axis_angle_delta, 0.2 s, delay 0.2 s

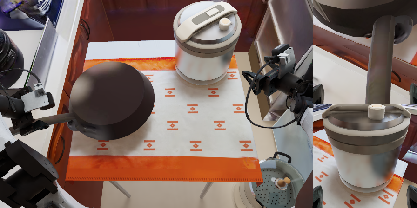R 465 -238 240, 78 56 -29, 58 -81 0, 89. L 337 442 194, 31 -21 -93, -89 -41 -20, 88. Camera -1 19 852, 49 7 -87, 2 -100 -7

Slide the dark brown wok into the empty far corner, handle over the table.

right position: -0.7 -0.3 0.1; rotation: 0.16 0.67 -0.73 1.5; gripper: 8.8
left position: -1.4 -0.6 0.4; rotation: 0.26 0.94 -0.24 1.7; gripper: 8.8
